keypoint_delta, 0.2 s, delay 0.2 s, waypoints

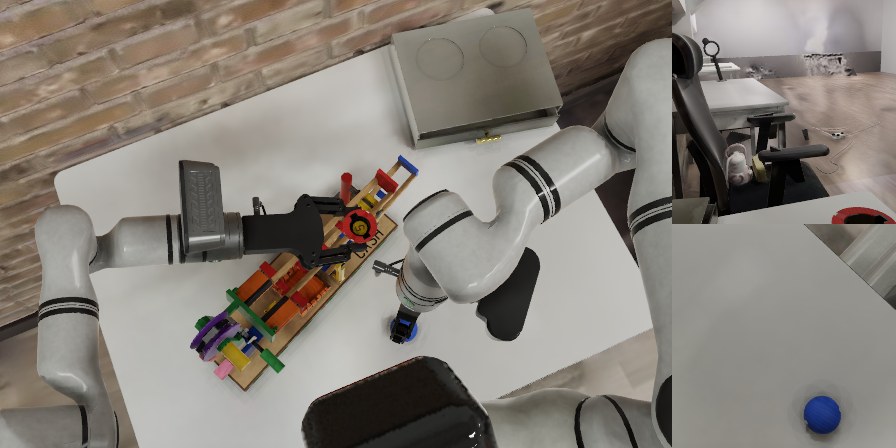R 94 841 123, 0 100 -3, -36 -3 -93, 56. L 20 763 210, 96 24 12, 12 2 -99, 38. Camera 990, 0 96 27, 100 0 0

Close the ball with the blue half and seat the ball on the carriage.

R491525484498500509502501498 L500500500496499538505500462
